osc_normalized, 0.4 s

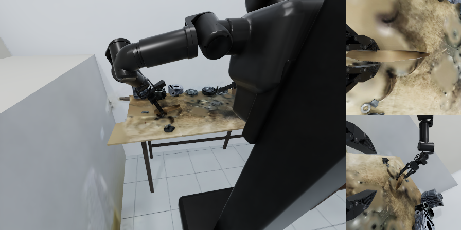R 359 -41 185, -3 94 -33, 84 -16 -53, 84. L 381 377 39, 13 -42 -90, -96 -29 -1, 30. Camera -447 413 555, 82 -12 -55, -15 -99 0

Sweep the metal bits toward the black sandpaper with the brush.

[0.000, 0.000, 0.000, 0.000, 0.000, 0.000, -0.65, -0.128, -0.027, -0.002, -0.001, 0.000, -0.012, 0.63]
